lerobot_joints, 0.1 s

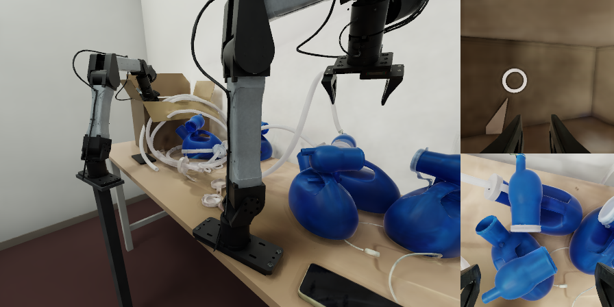R joints -40 89 109 -88 -17 -38, 270 -475 308, 46 0 -89, 1 -100 1, 98. L joints 26 112 114 -65 0 -53, 423 519 217, 40 21 -89, 91 -23 36, 25. Camera -312 -514 333, 78 54 -30, 57 -82 0
{"right_j1.pos": -40.1, "right_j2.pos": 89.3, "right_j3.pos": 109.5, "right_j4.pos": -88.4, "right_j5.pos": -17.2, "right_j6.pos": -37.9, "right_grip.pos": 100, "left_j1.pos": 26.1, "left_j2.pos": 112.0, "left_j3.pos": 114.1, "left_j4.pos": -65.1, "left_j5.pos": -0.4, "left_j6.pos": -53.0, "left_grip.pos": 25}

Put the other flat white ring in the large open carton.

{"right_j1.pos": -40.1, "right_j2.pos": 89.3, "right_j3.pos": 109.5, "right_j4.pos": -88.4, "right_j5.pos": -17.2, "right_j6.pos": -37.9, "right_grip.pos": 100, "left_j1.pos": 26.1, "left_j2.pos": 111.4, "left_j3.pos": 114.0, "left_j4.pos": -65.2, "left_j5.pos": -0.3, "left_j6.pos": -53.0, "left_grip.pos": 26}
